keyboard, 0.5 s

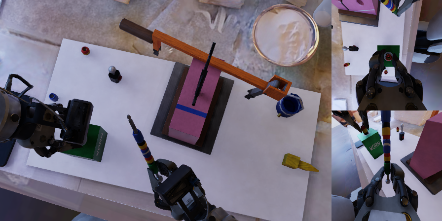R -24 791 38, -68 31 67, 73 19 65, 17. L -170 732 93, 56 82 -9, -17 1 -99, 17. Camera 864, 0 98 20, 100 0 0

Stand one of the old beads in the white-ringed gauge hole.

R> x17 L> w1 k1 z16
